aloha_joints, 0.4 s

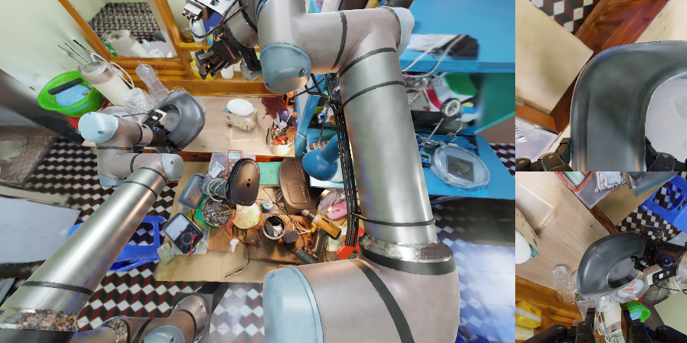R joints 98 -57 38 -99 -51 -26, 738 150 515, 27 68 -68, -75 60 29, 30. L joints 91 -73 98 -144 -95 55, 695 375 234, 49 -10 -86, 72 60 35, 74. Camera 305 -13 790, 41 3 -91, 3 -100 -2
[1.582, -1.279, 1.712, -2.520, -1.665, 0.954, 0.84, 1.714, -0.990, 0.661, -1.721, -0.891, -0.452, 0.34]

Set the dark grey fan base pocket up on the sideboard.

[1.594, -1.194, 1.586, -2.354, -1.635, 1.161, 0.38, 1.714, -0.990, 0.661, -1.721, -0.891, -0.452, 0.34]
